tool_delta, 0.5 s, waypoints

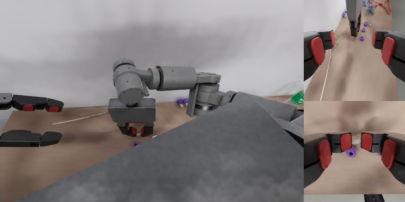R -79 732 274, 0 100 -4, 100 0 0, 3. L -343 470 222, 76 61 21, 24 4 -97, 106. Base. Head -25 55. Camera 778, -1 84 55, 100 1 0

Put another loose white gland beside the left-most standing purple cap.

R494481502500504497497 L500500500500500500499 B500500501 E501499
